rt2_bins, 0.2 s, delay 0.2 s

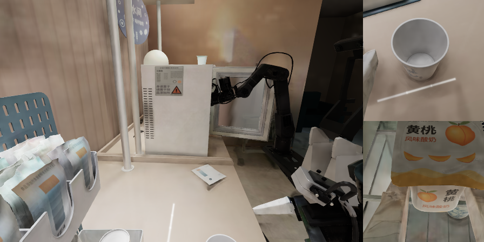R 499 -342 255, 95 -3 -30, -3 -100 0, 42. L 413 314 152, 85 -30 -43, -33 -95 0, 98. Camera 559 550 428, 1 -96 -28, -100 -1 0

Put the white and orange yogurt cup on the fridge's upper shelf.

0 133 128 120 128 129 128 251 128 128 128 128 128 128 0
